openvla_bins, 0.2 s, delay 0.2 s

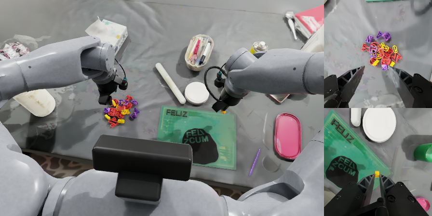R 227 2 859, 0 43 90, 78 -56 27, 9. L -192 -41 889, 1 42 91, -17 90 -41, 57. Camera 864, 0 -43 -90

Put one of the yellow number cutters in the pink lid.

171 130 126 127 135 144 18 128 129 128 127 128 128 150
